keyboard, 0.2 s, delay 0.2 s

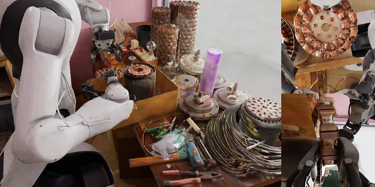R -138 520 893, -25 11 96, -2 -99 11, 27. L -161 502 977, 19 68 -71, -97 0 -26, 119. Camera 720, 0 57 82, 100 1 0

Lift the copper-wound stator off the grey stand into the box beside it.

R> a1 f13 w9 k7 l2 x27 L> a1 f2 w19 i2 q1 j1 z2
